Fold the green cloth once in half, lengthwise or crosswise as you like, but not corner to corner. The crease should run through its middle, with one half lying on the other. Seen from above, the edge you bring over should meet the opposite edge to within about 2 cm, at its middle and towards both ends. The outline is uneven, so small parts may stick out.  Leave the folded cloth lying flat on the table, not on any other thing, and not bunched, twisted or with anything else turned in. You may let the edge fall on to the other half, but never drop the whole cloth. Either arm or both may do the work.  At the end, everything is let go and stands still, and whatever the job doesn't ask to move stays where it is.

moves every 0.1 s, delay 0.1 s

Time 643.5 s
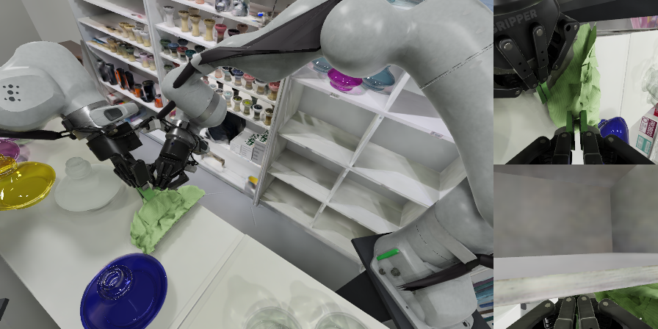C546 R452629336476541412597500474000e556527357 L454615330551577462564436458009e335501307

R503505500 L508504512501499497491
R503505500 L508504512501500497491
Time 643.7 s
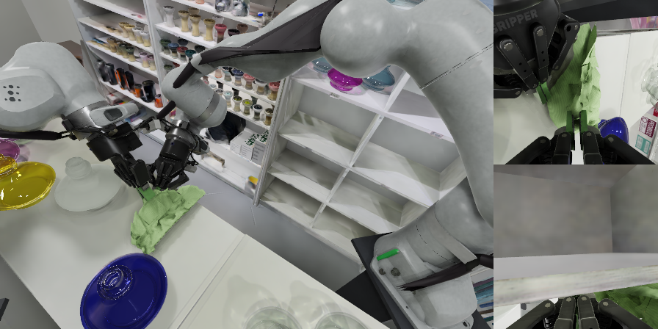C546 R452629336476541412597500474000e556527357 L454615330552577462564436458009e335501307

R503505500 L508504512502500497491
R503505500 L507504510
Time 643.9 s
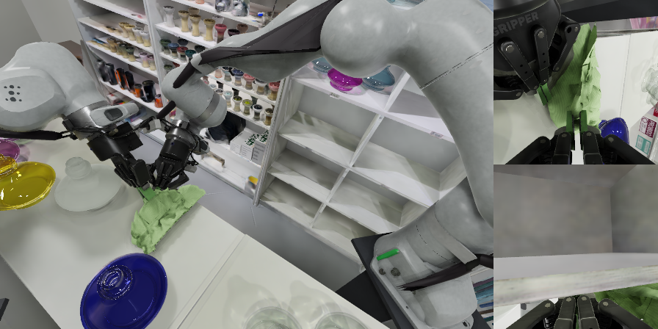C546 R452629336476541412597500474000e556527357 L454615330552577462564436457009e335502307

R503505500 L505503507
R503505500 L503502505
